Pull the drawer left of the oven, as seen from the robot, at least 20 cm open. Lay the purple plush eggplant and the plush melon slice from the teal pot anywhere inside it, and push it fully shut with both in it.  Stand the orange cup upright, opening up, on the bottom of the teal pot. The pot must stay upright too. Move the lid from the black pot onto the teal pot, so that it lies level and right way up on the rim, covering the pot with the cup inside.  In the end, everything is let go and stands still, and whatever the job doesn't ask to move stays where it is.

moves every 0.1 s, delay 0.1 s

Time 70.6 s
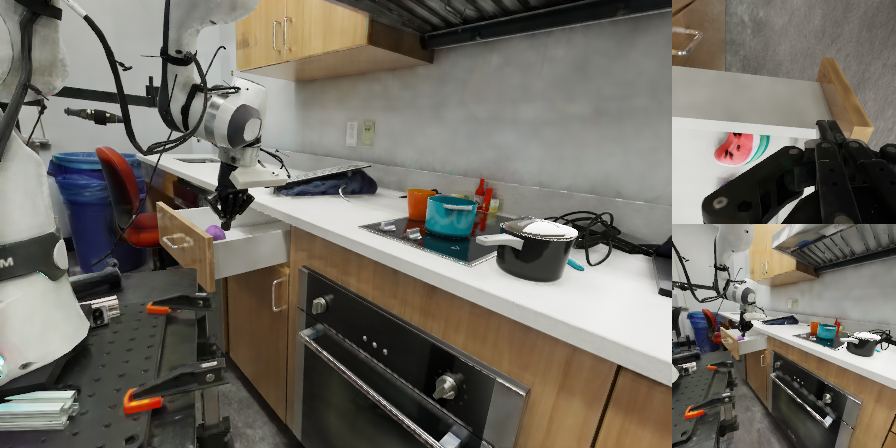C515 R428563452478597513438496422002e445417364

R501501461492482481500
R495507462492480479500
R491510466493480477500
R484513477496480477500
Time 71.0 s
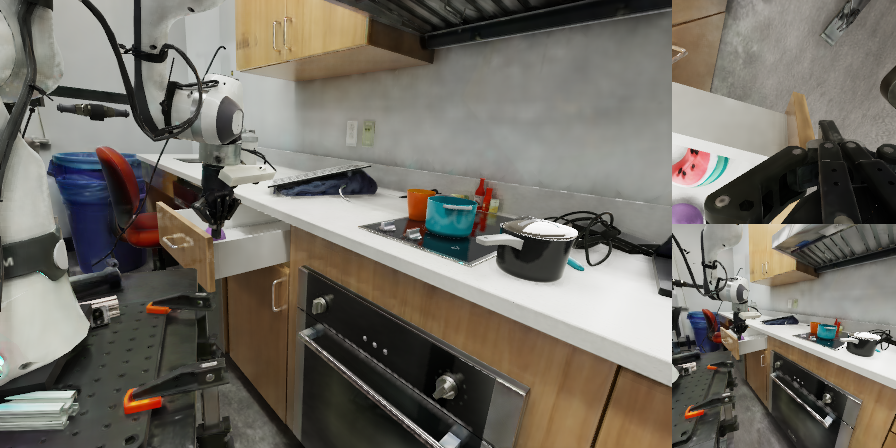C515 R426566441492600504453500412000e435412366

R478516487500480478500
R473517501504481482500
R470519511506483487500
R470519517507485491500
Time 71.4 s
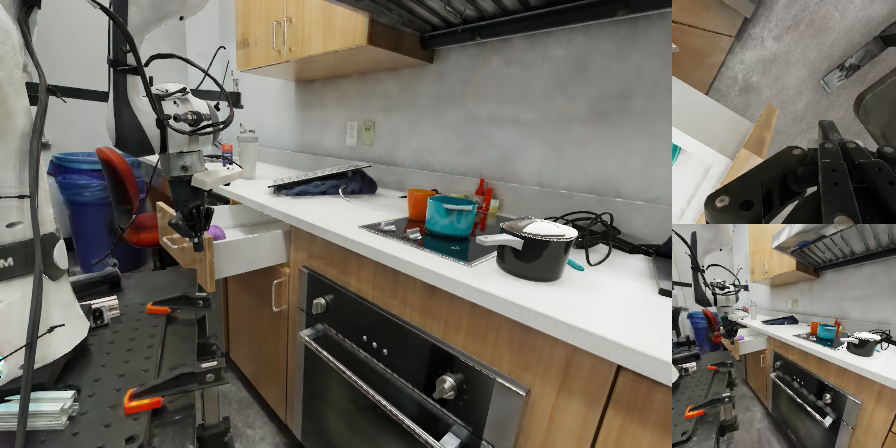C515 R418572435512599504475507403000e427412374

R471522526508486493500
R471525533509486494500
R475525535509487494500
R483524538509487492500
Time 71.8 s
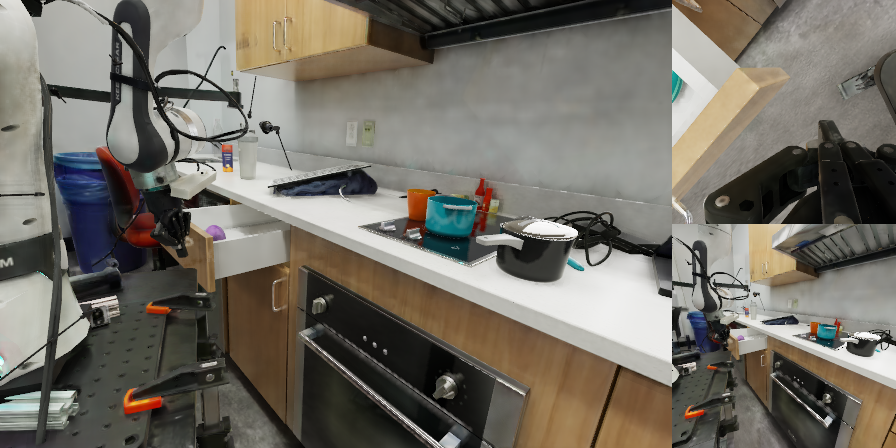C515 R408577439517597515492516402000e424416382

R489522542510486491500
R502516541508489491500
R513510539506493493500
R524506538505498494500
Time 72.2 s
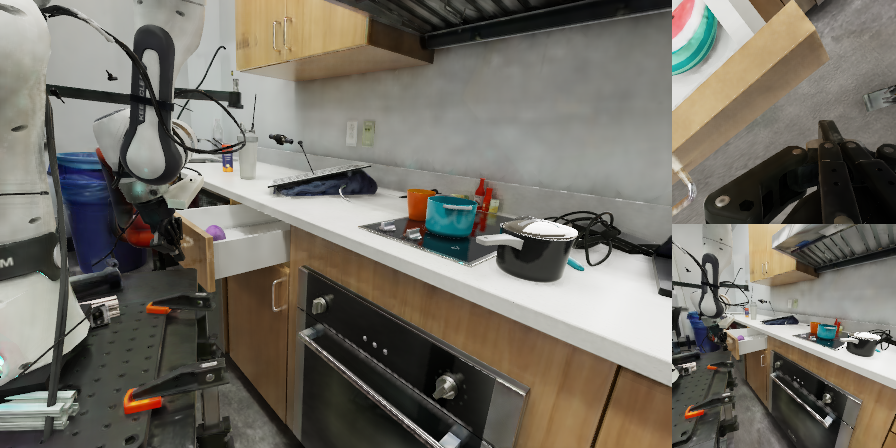C515 R404582447521594526508525403000e425421390

R531503538505500494500
R537502540506503492500
R539501541508504492500e505511510
R532501535507504493500
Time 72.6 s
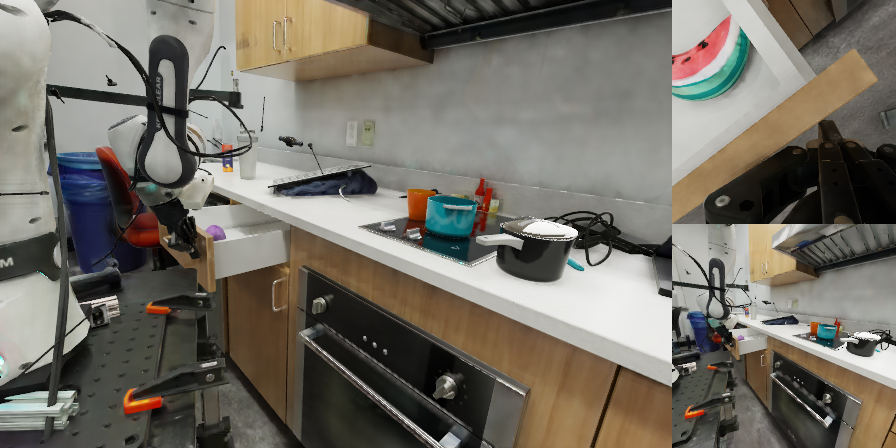C515 R410583454524592530509528405000e426424392

R539499541508505492500
R544499545510506490500
R538498540509505491500
R541498542509505490500
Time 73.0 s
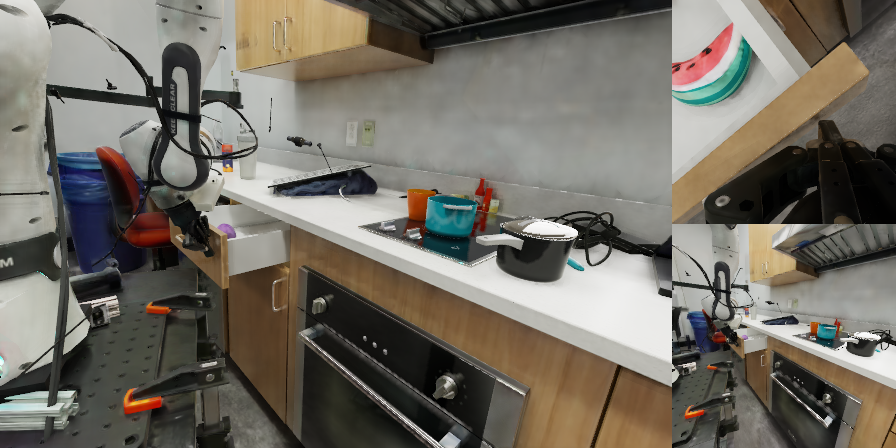C515 R418583461528590534507534406000e428426393

R543498544510506490500
R537497538509505492500
R540497541509505491500
R543497543510506491500
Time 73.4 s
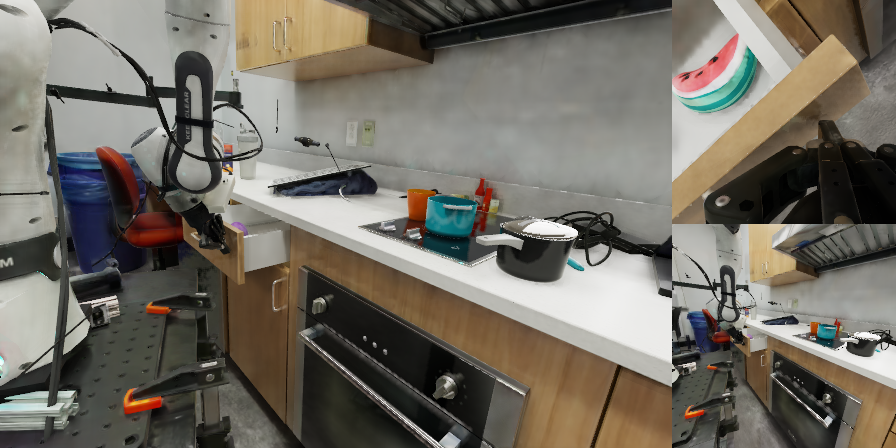C515 R426583468534585539506540408000e430429395

R537496538509505492500
R541496541510506492500
R544496543511506491500
R538496538509505492500
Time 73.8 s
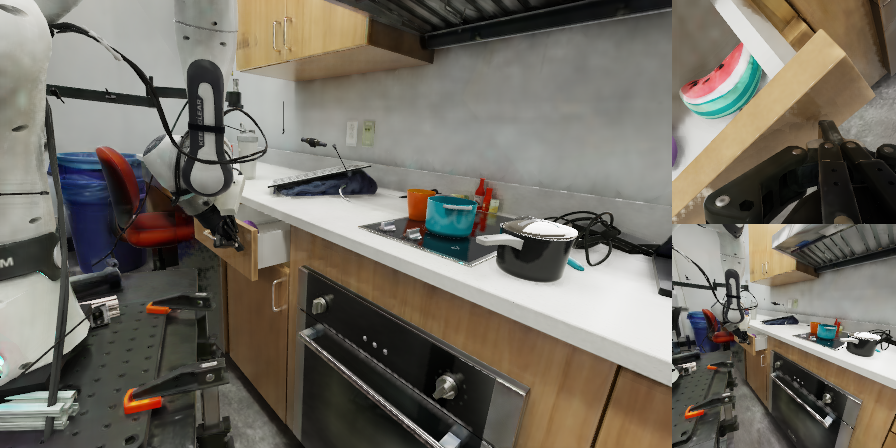C515 R434584475540581543505545411000e431431397

R541495541510505492500
R542495541510505492500
R536495536509505493500
R535494535508505493500
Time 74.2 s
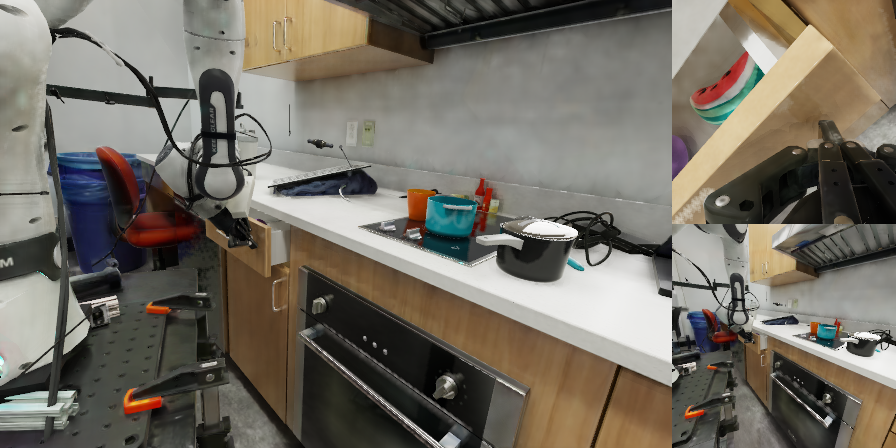C515 R442584483545576548504551414000e433435399

R533494533508505494500
R528494528507504494500
R526494527507504495500
R525494525506503495500
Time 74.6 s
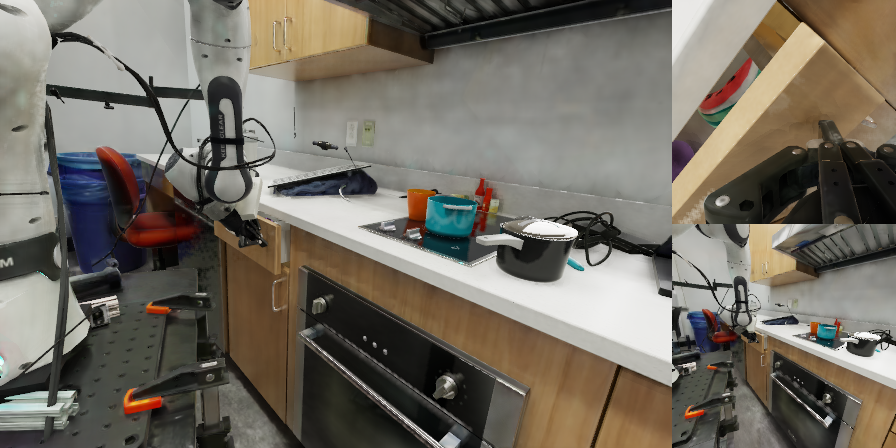C515 R448584488548572550504555417000e434437401

R522494523506503495500
R521494522505503495500
R520493521505503495500
R518493519505503496500
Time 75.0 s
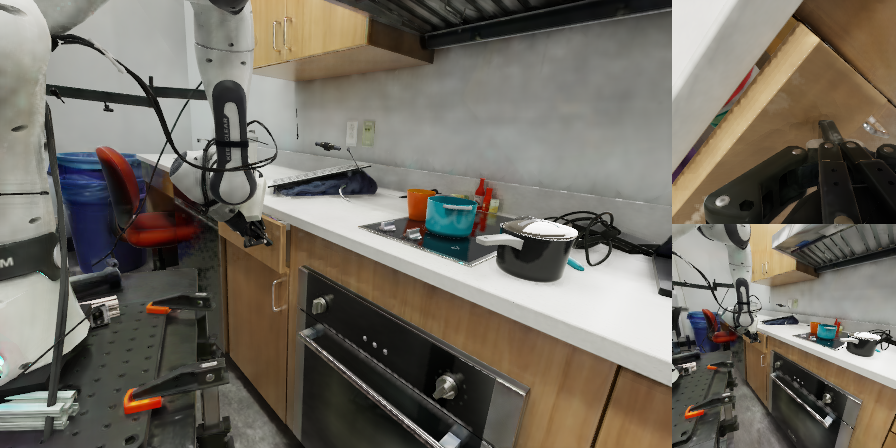C515 R451584490549570551504557418000e435439401

R518493519505503496500
R518493520505503496500
R519493520505503495500
R520493521505503495500
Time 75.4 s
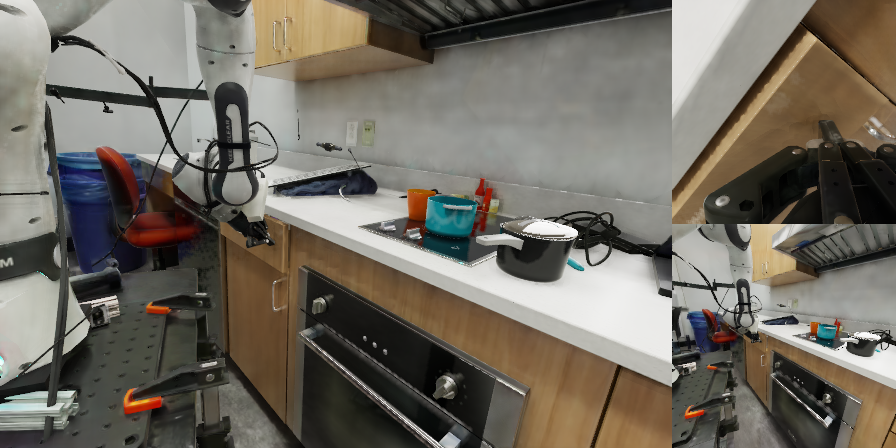C515 R452584492550569552503559419000e436440402

R518493519504502496500
R516493517504502496500
R514493516504502496500
R513493515503502496500
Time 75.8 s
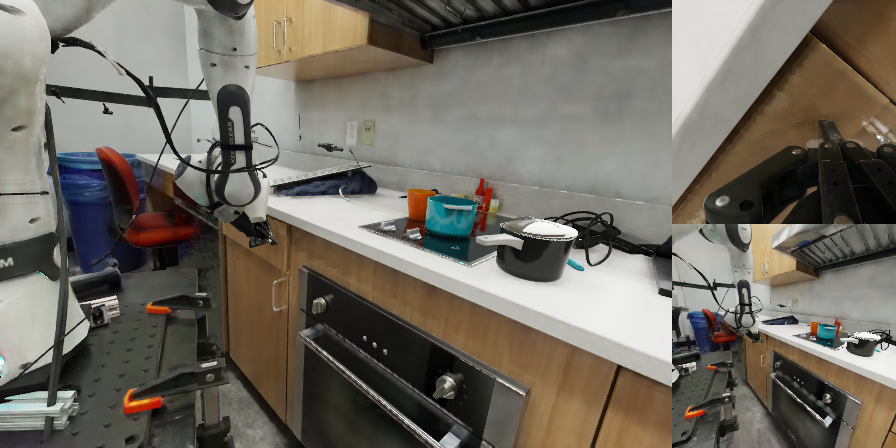C515 R454584493551568553504560420000e436441402

R512493514503502496500
R512493514503502497500
R511493513503502497500
R508494510502501497500
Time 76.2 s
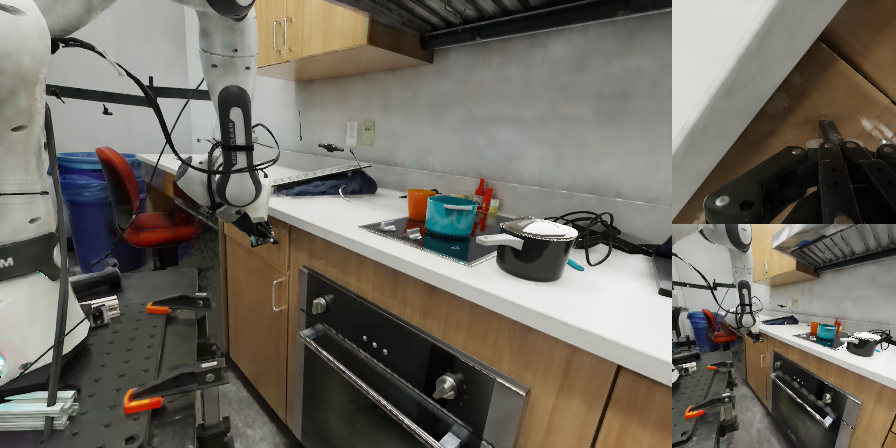C515 R455583494552567553504561421000e436441402

R506495507
R506495507
R506495507
R506495507
R506495507
R506495507
R506495507
R506495507
R506495507
R506495507
R498486499
R490477492
R482464479503506503500
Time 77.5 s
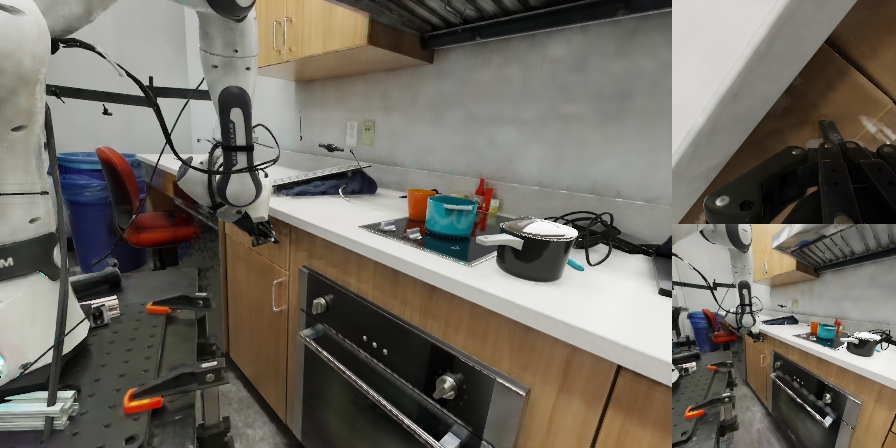C515 R455583495553566553504561421000e436441402

R476453465504511509500
R482449449504516514539
R490450437503518517539
R505454431503520520537
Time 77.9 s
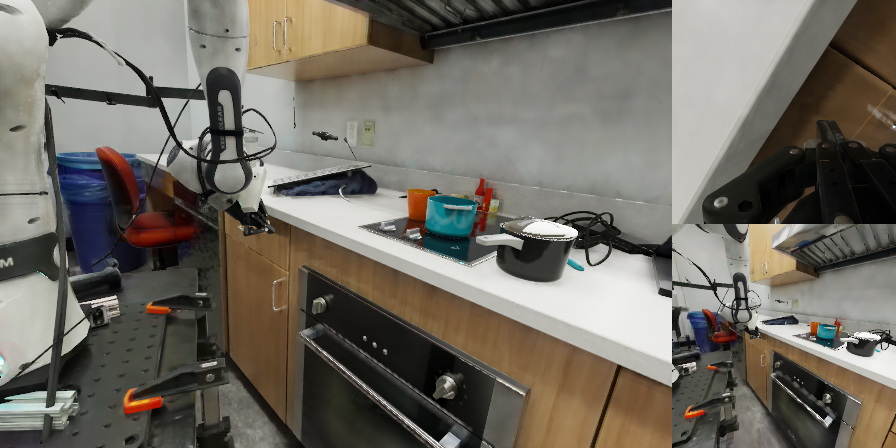C515 R451573491553567552491566425008e434433397

R516457430503521520528
R523463437503520519520
R524467445503519517511
R520473454502516515500
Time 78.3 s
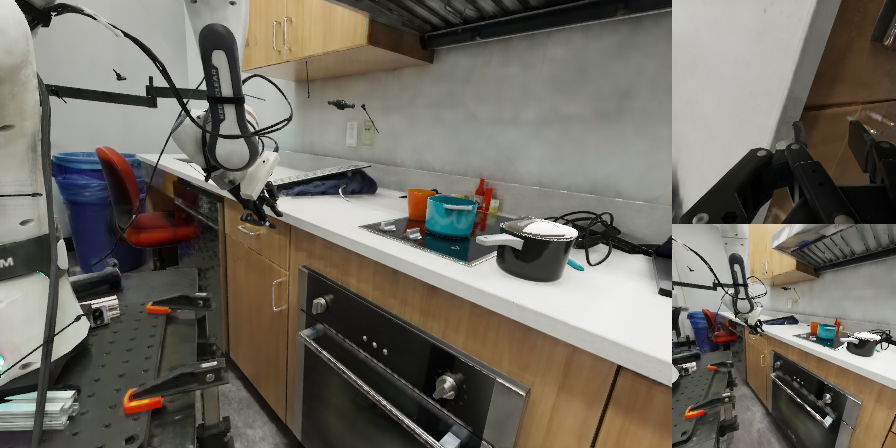C515 R459562477550573546465566433039e433421384

R520476463502516514500
R522477469503516514500
R521478474503515513500
R524477481504516513500
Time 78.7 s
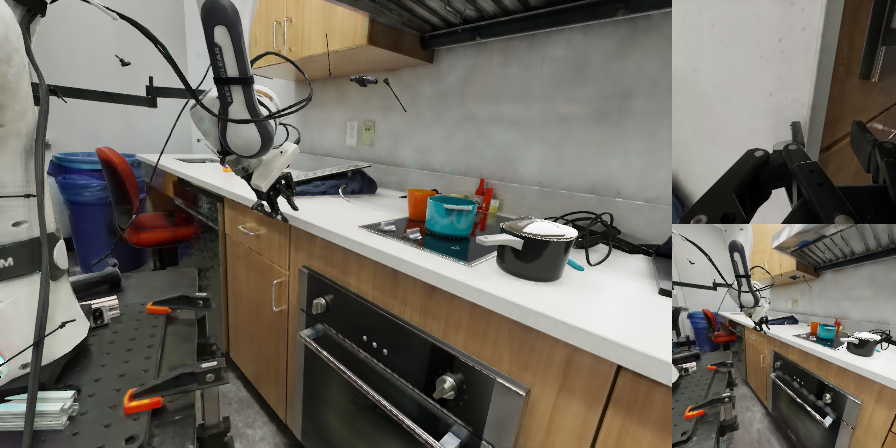C515 R470555469549578540447563443041e434416376

R527477487504516513500
R526477493504514512500
R528478499504513512500
R529478503504513512500
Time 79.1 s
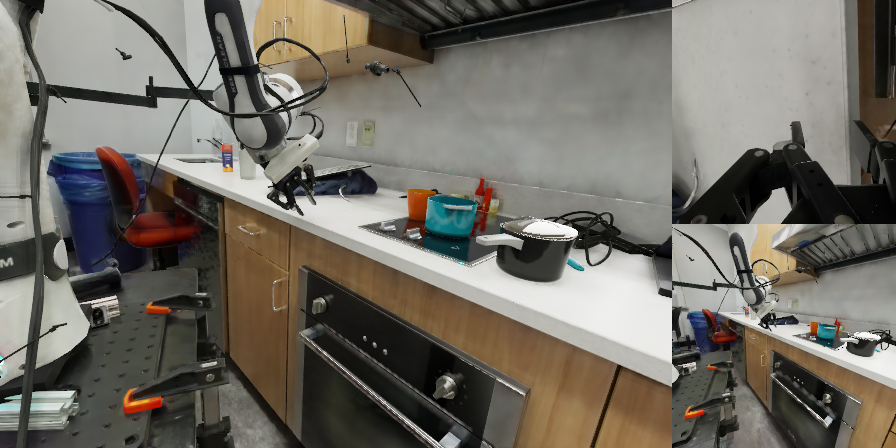C515 R482549466547581536432559457041e434414372

R531479505505512512500
R532480508505512511500
R533482510506512511500
R533484512506512511500
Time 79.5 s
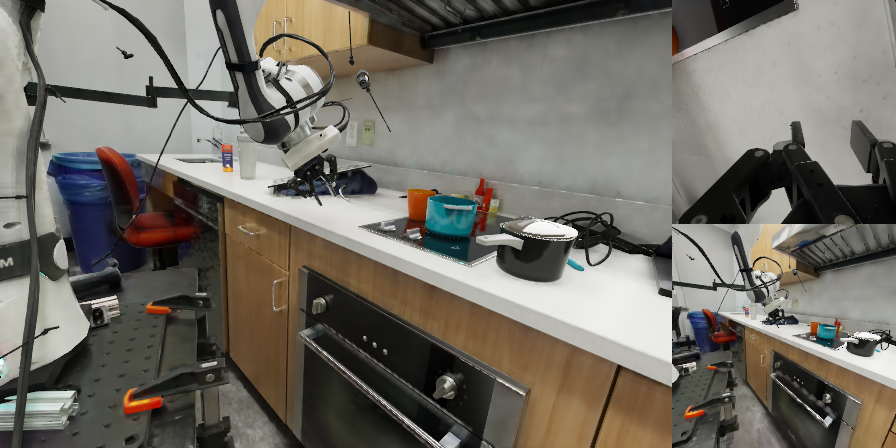C515 R494542468545583532420554473041e437414370

R521491511505507509500
R521493513505506509500
R524493514505508510500
R531490515506510511500
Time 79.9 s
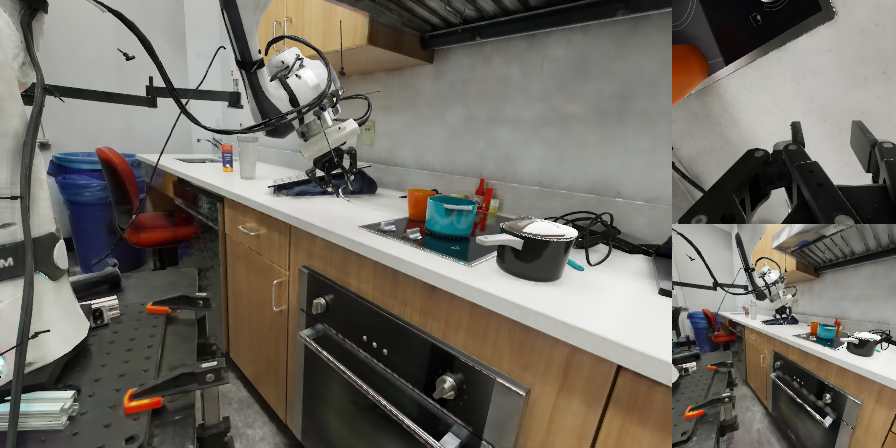C515 R505538470543585530414549486041e439415369

R524493512504507509500
R526494512504507509500
R528495512504508510500
R534493513505510511500
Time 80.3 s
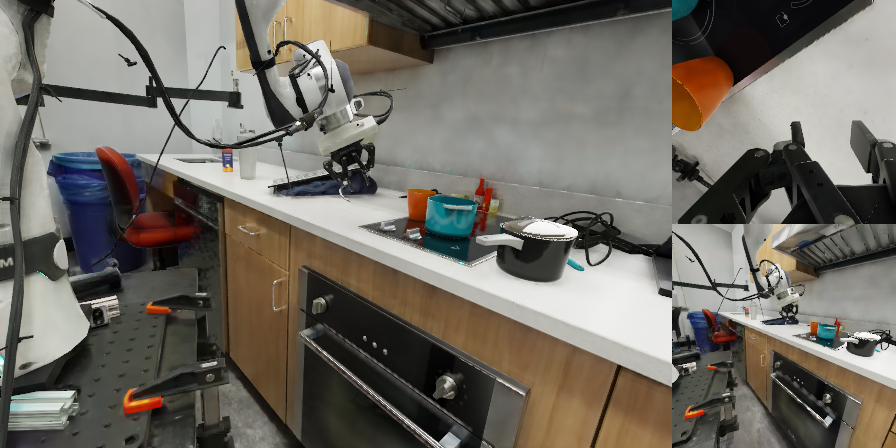C515 R515534472540587530409542498041e444418368

R526495512504507509500
R528496513504507509500
R529497514505508511500
R534495515505509512500
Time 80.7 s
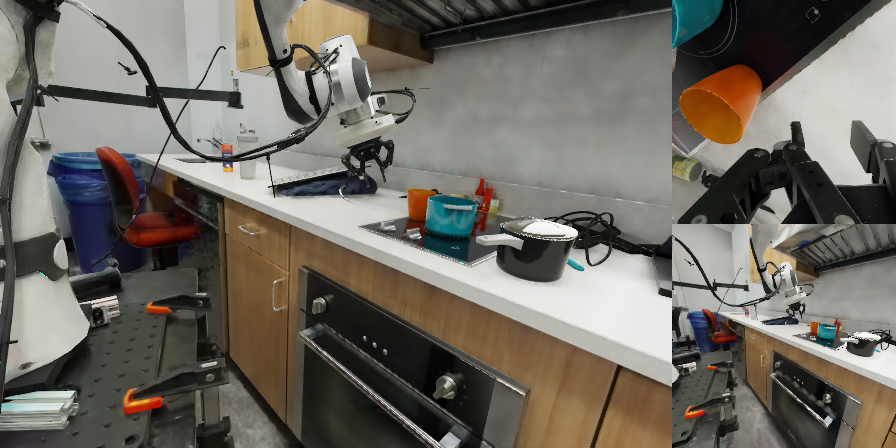C515 R526531474537588530407535511041e450422367

R526496514505506510500
R525498514505505509500
R521500514504504509500
R519500514504504510500
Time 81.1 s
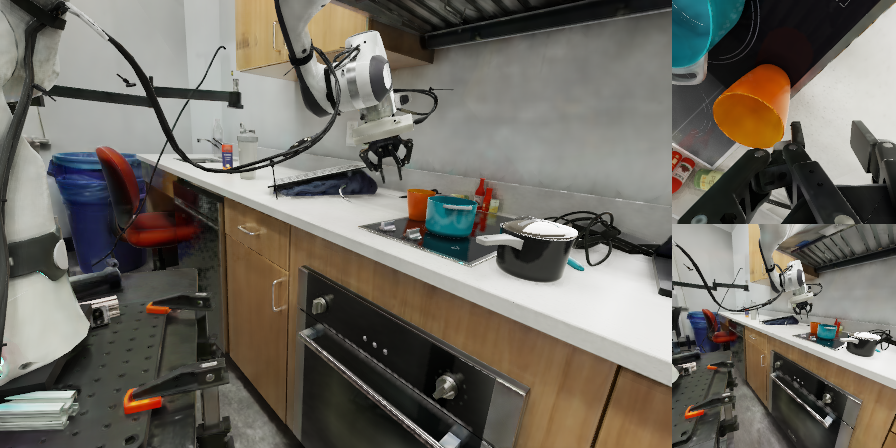C515 R537529476533590530406527522041e456426367

R516499514504503509500
R512499514504501508500
R509500513503500507500
R505500512503500506500
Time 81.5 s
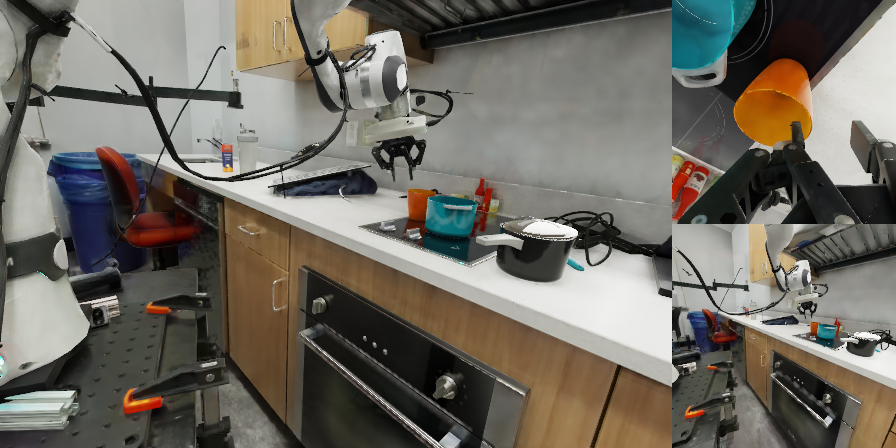C515 R544529478529591531406520529041e460431368

R503500511503499506500
R502500510502499506500
R502499510502499505500
R502499510502499505500
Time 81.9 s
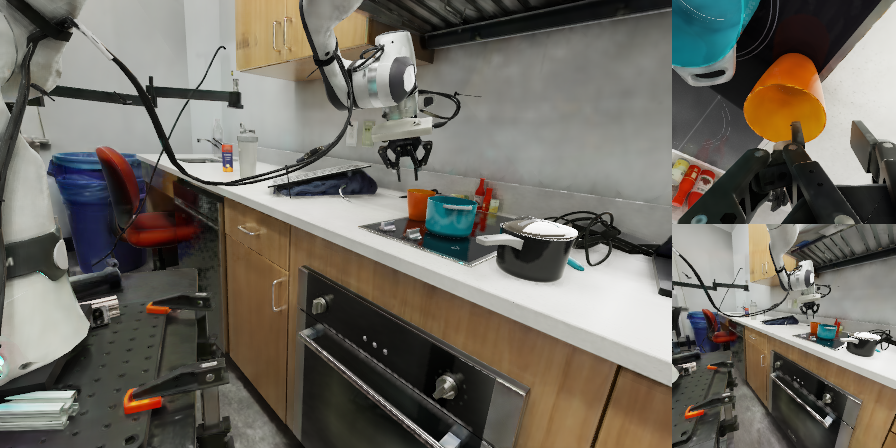C515 R547529479527591531407517532041e463434368

R498500509502498504500
R495500509502497504500
R493500508502497503500
R492500507501497503500
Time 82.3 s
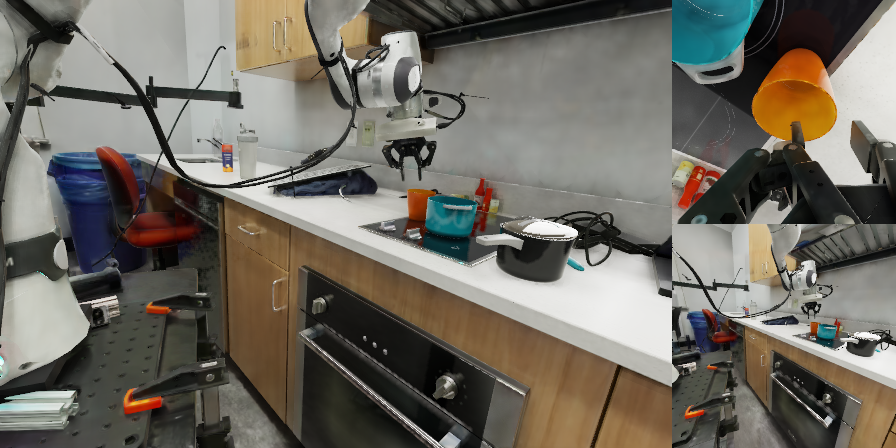C515 R549528479526591532407515533041e464436369

R491500506501497503500
R491500506501497503500
R492500505501497502500
R495500503
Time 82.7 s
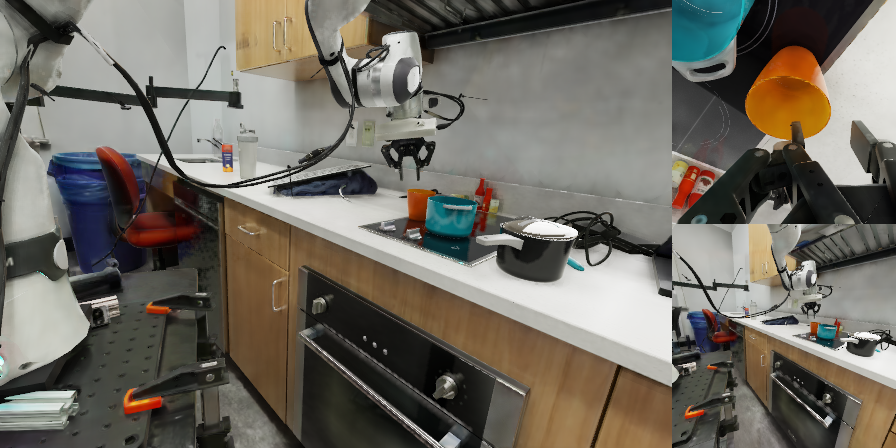C515 R548528481524591533406513532041e464436369

R498500501
hold
hold
hold
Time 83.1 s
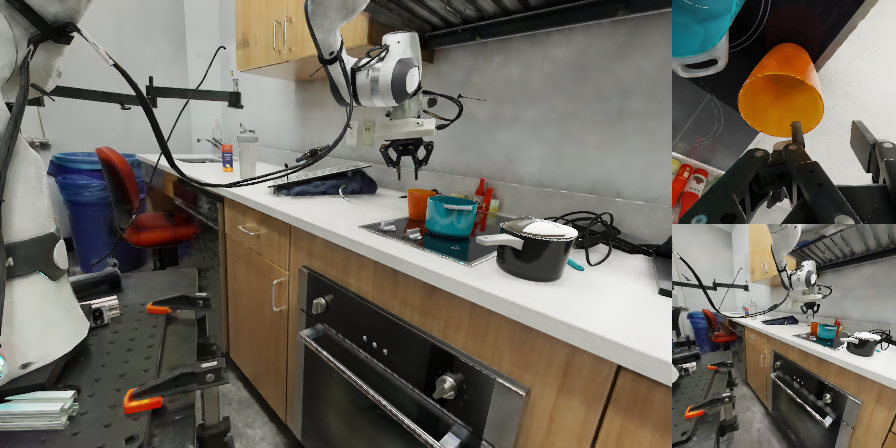C515 R547528481523591534406512531041e464437369

R501507500
R501514501
R502520503
R504520505
R507518506
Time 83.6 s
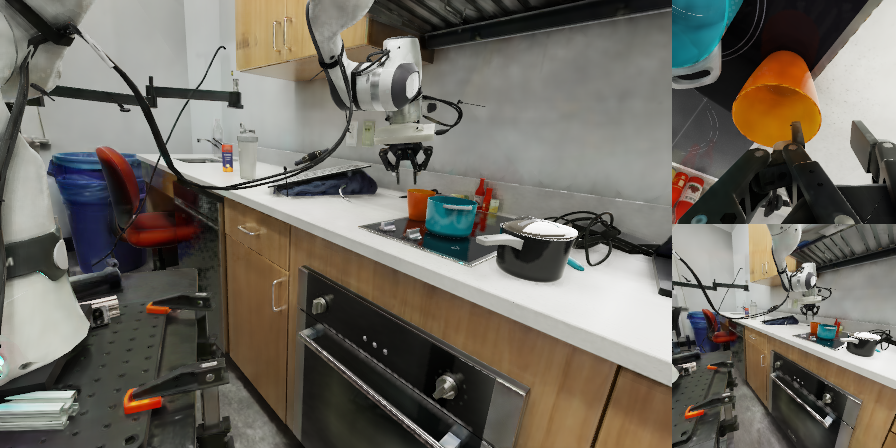C515 R546532481521592533405511531041e465438369

R508511507
R508508508500500497500
R508507508500500496500
R508507508500500496500
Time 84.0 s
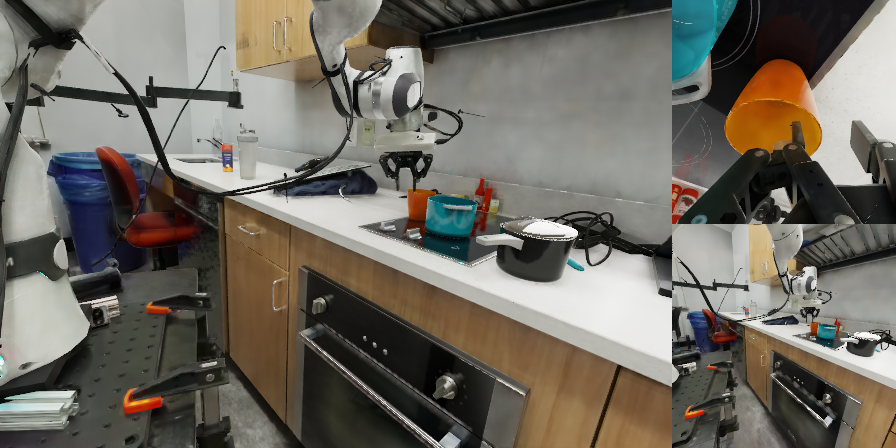C515 R547536482519592533405509531041e467441370

R509509507500500496500
R510510507499500496500
R510508506499500495500
R508505505499500495500
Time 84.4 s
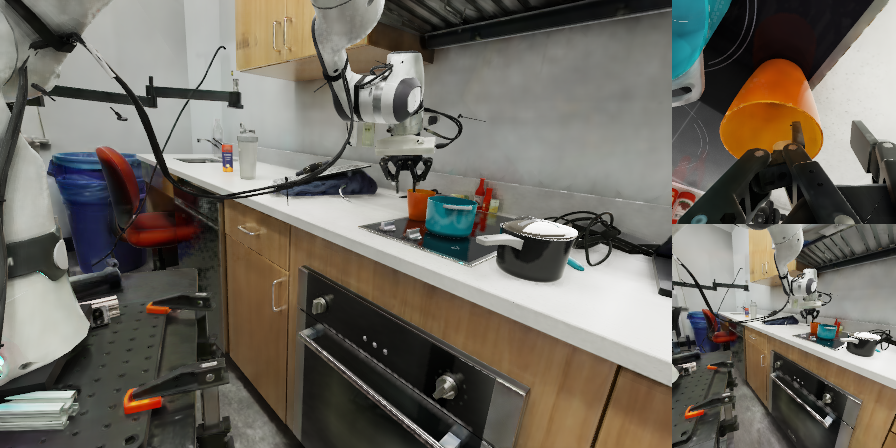C515 R547539483519592534405508531041e467443371

R507502504499500495500
R507500503500500495500
R507500503500500495500
R507500503500500496500
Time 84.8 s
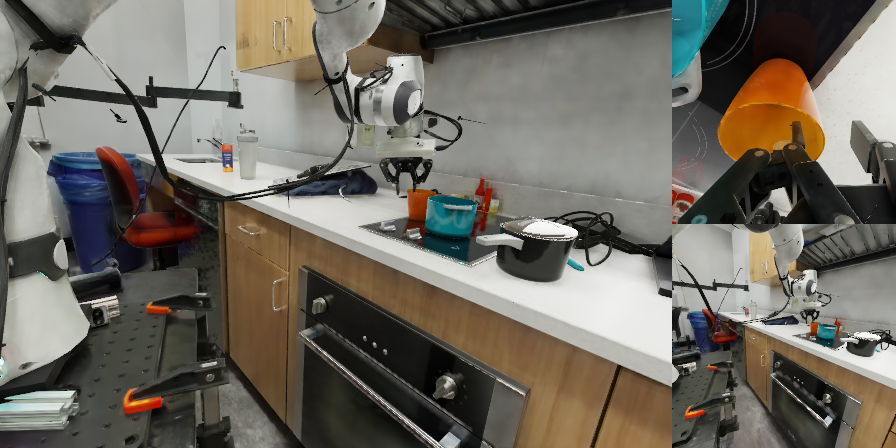C515 R547539483519592534405509531041e468444372

R505501503500501496500
R503500503
R502500502
hold
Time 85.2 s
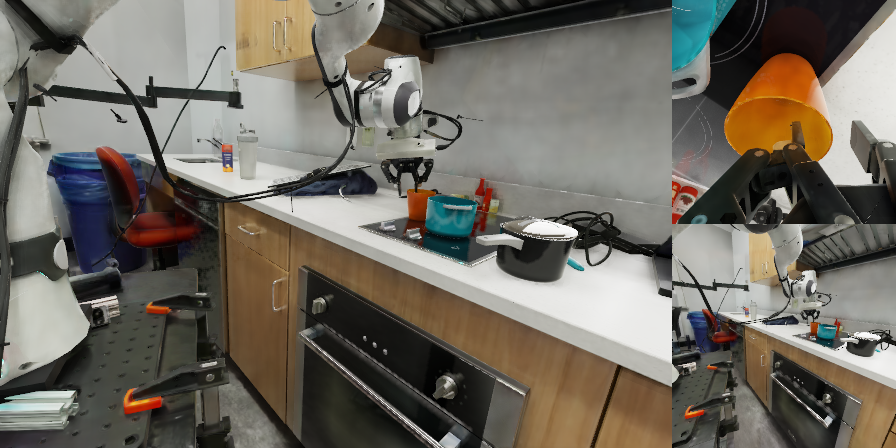C515 R549540484522592533405512530041e467444372

hold
hold
hold
hold
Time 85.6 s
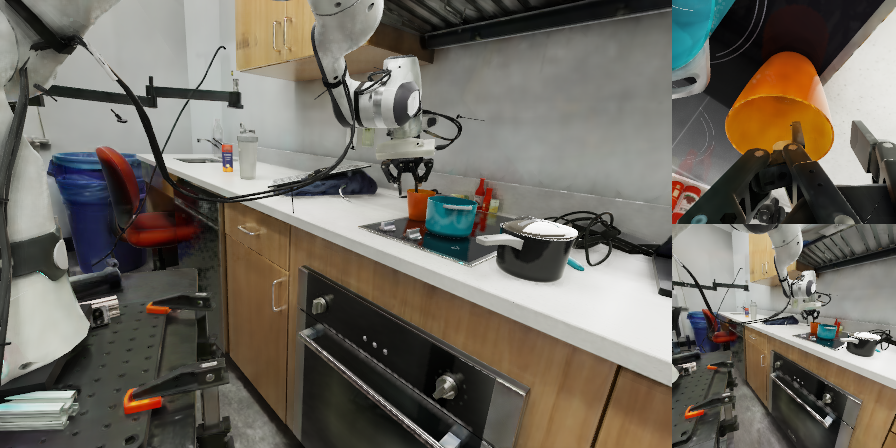C515 R549539484523591533406513531041e467444373

hold
R499500499500499501460
R499500499500499501460
R499500499500499501462
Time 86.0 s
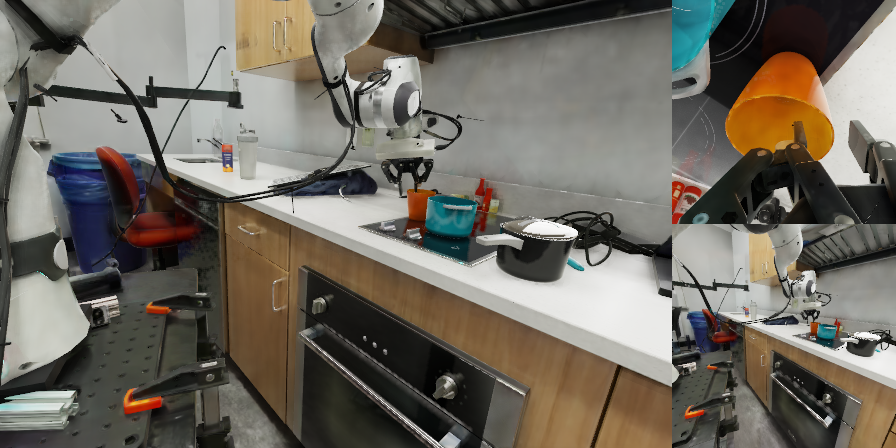C515 R549539484523591533406512531033e467444373

R499500499500499501472
R499500499500499501481
R499500499500499501490
hold
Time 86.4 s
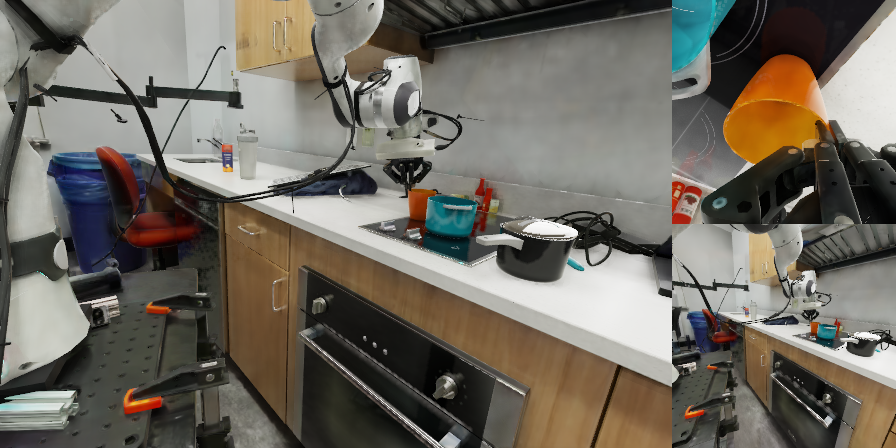C515 R549539484523591533406512531005e467444373

hold
R498500500
R498500500
hold
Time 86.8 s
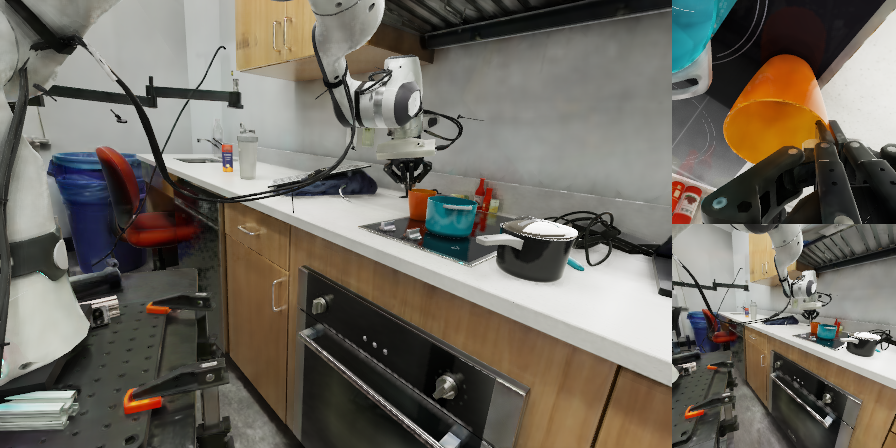C515 R549539484523591534406512531005e467444372

hold
hold
R499490500
R500479500
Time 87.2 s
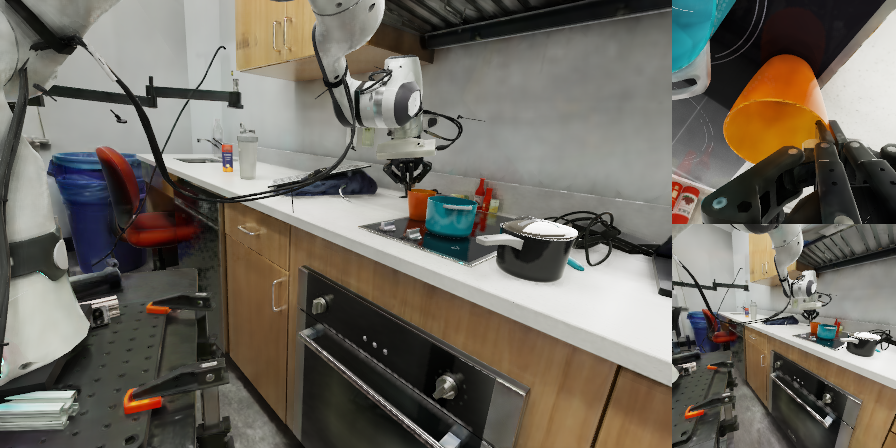C515 R549539484522591534405512530005e467444372

R501464499500503499496
R501452496500506498496
R502442489500509496496
R502437483501512496496
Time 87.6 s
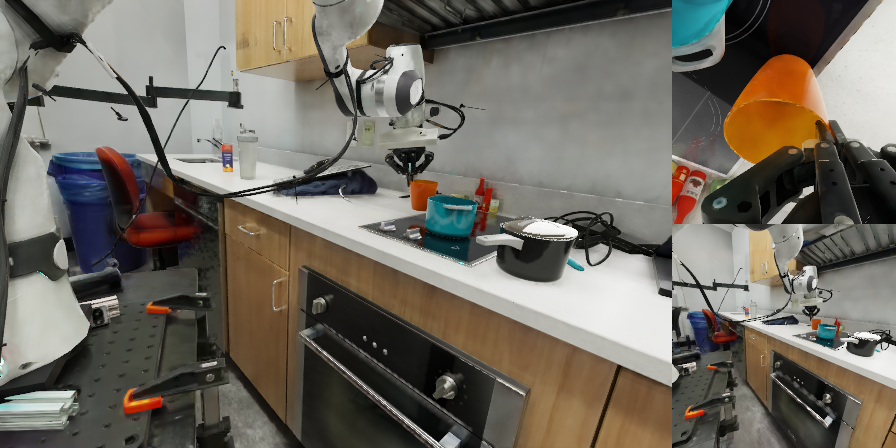C515 R550531485524591535406513532005e466441371

R505446471501514497496
R507459460500515498496
R504476462499513499496
R506489458499513500496
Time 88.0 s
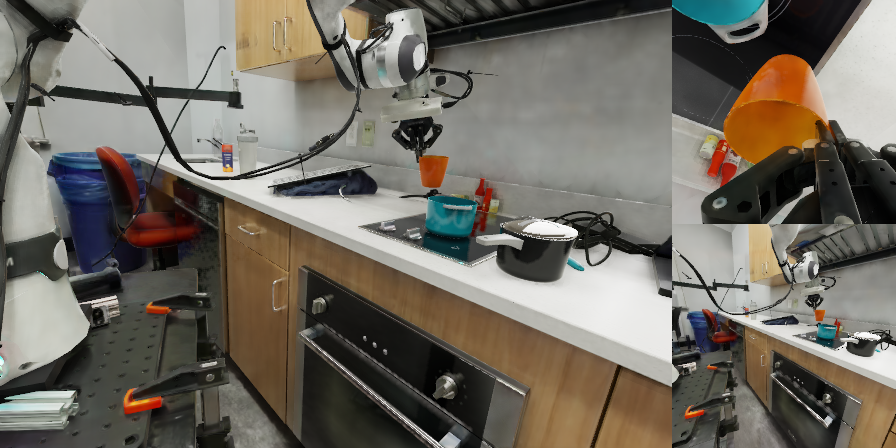C515 R554515480531589534410515541005e462434368

R508496455499514501496
R510498455499514502496
R511499457499513502496
R509499462499512502496e488485494
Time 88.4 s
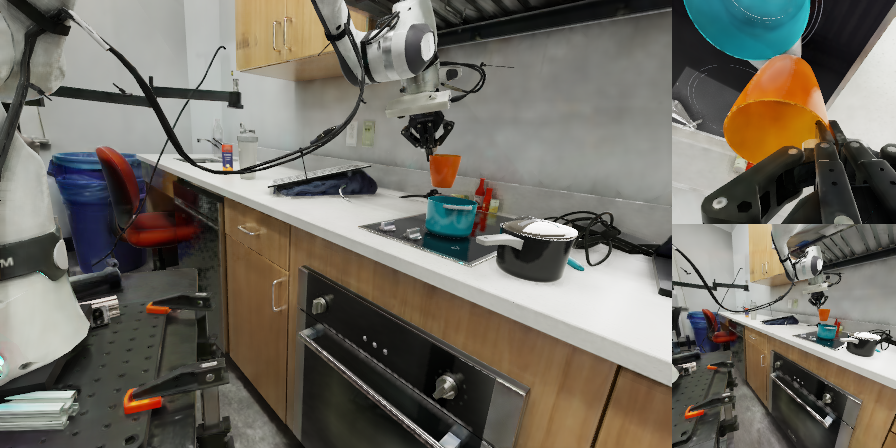C515 R559514470533590530414514550005e461430364

R506500467499511502496e488486496
R504499473499510502496
R501497479499508501496
R500497482498507501496
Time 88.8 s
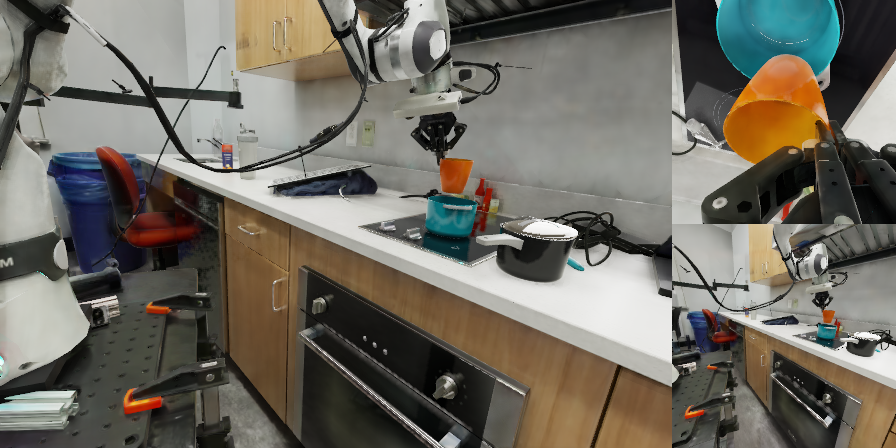C515 R563515462532591528418512556005e461429362

R499498483498506500496
R499498483498506500496
R500498483499507501496
R500498483499507501496
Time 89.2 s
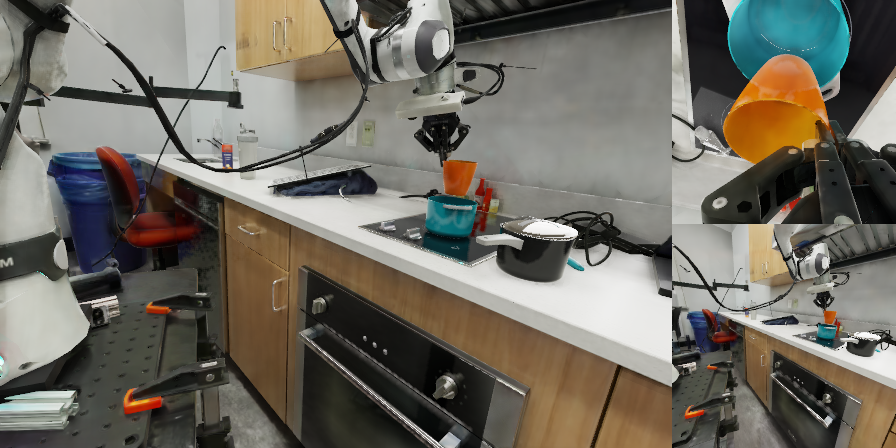C515 R564516459532591526419512557005e461429362

R500498484499507501496
R499497486499506500496
R498496489499505500496
R497495491499505500496
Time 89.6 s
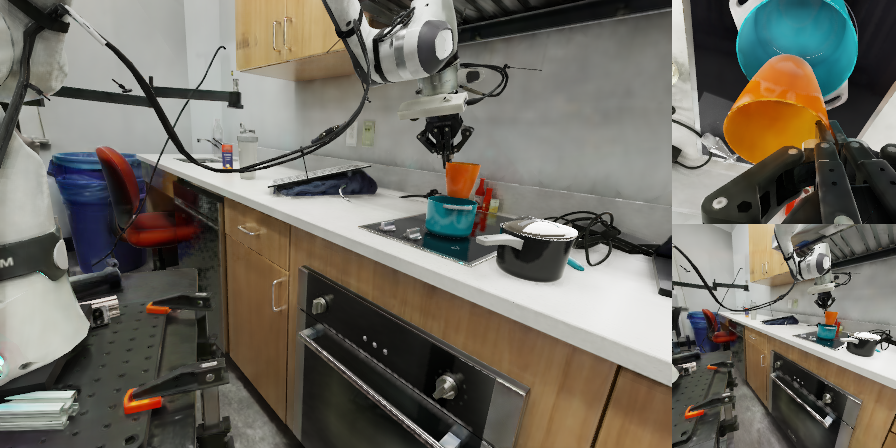C515 R565517457532591525420512559005e461429362

R496495491499504500496
R496495492499504500496
R497495492499504500496
R497495493499504500496
R497497495
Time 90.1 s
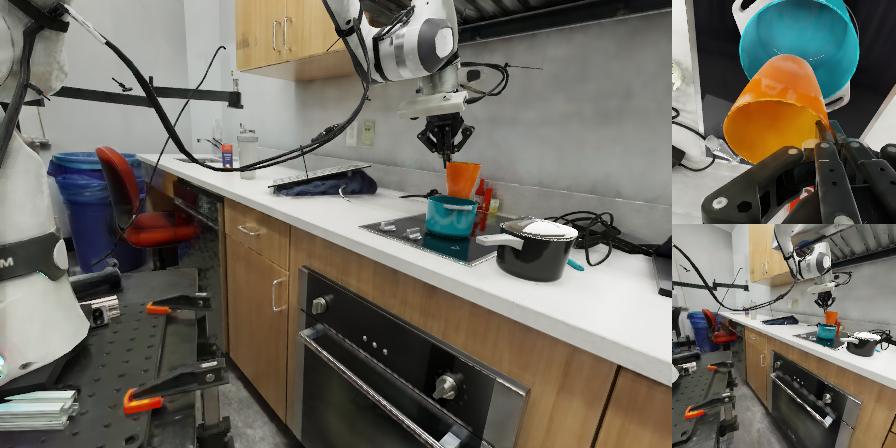C515 R565516456532592524421512561005e460428361

R497499498
R497500500
R499501501
hold
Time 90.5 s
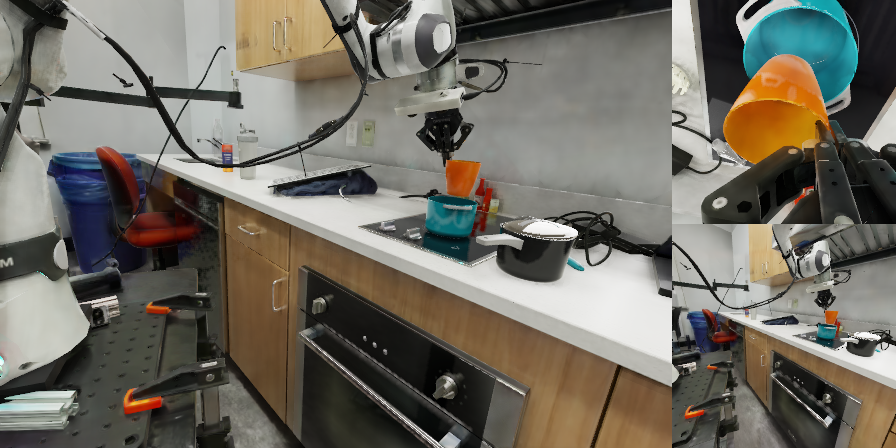C515 R564516454533592523423512562005e459427361

R501501501
R502501501
R501501502
R501501502
R501501502
R501501502
R501501502
R498510501
R495520501
R496530501
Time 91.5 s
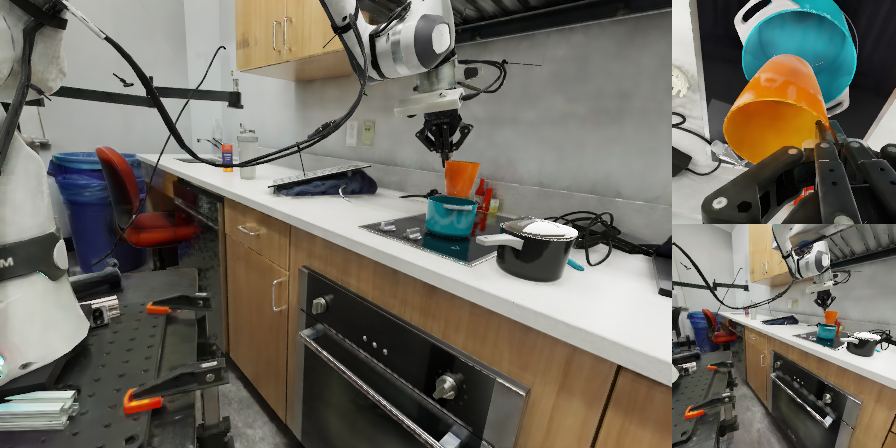C515 R563517454532592522423512562005e459427362

R499537502
R502538503
R504535503502500497496
R505529504501499497496
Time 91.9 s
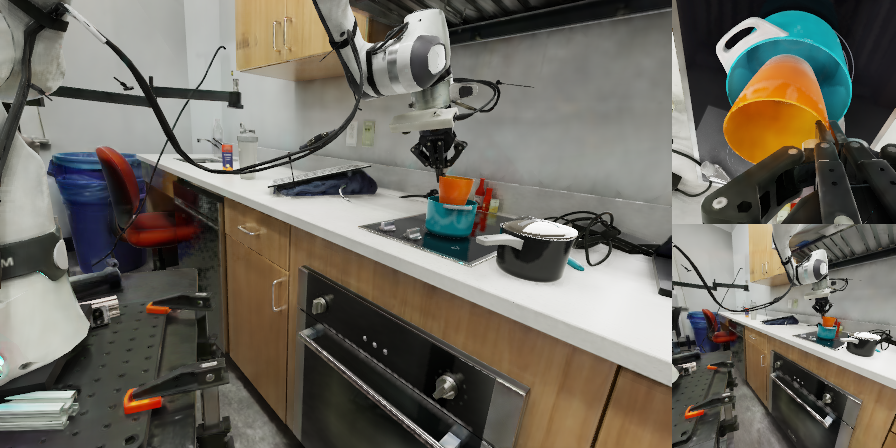C515 R561526454531593522423511562005e460429362

R505519503501499497496
R505514504501499497496
R505511504501500497496
R505512504501500497496
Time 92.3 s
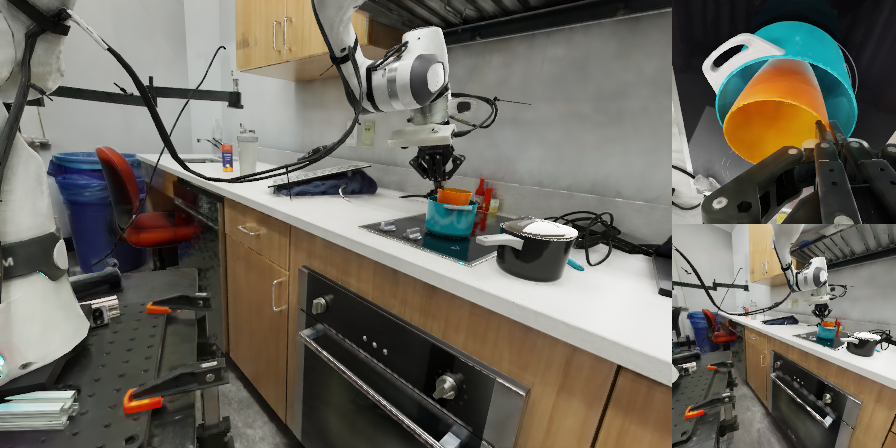C515 R561533454531592522422511562005e462431363

R504512504
R504513504
R504513503
R505512503
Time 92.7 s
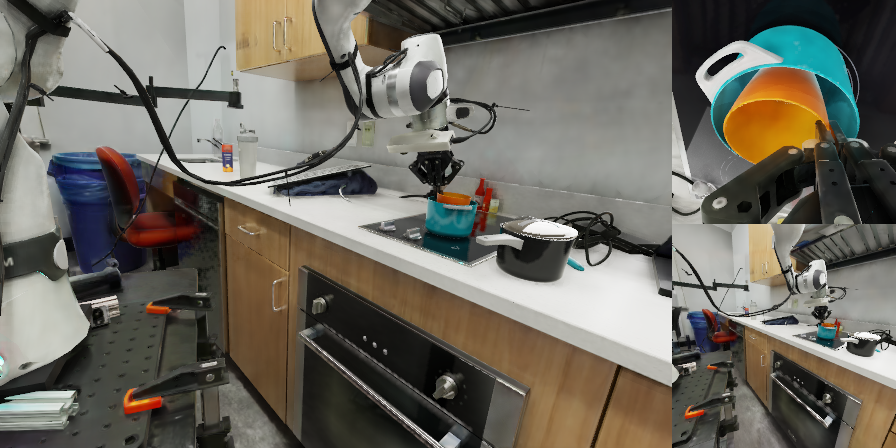C515 R561536454531592522423511562005e463432364

R505509503
R505506504
R504504504
R504502504
